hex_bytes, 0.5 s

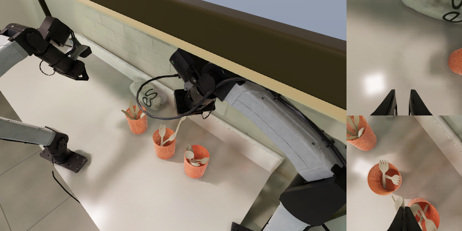R 42 407 390, -17 86 49, 97 7 21, 2. L -351 445 597, 21 87 44, 90 0 -44, 15. Camera 713, 0 75 66, 100 0 0

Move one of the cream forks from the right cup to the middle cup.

7D779C8967D47B17E8FFF800800800800800800D7A
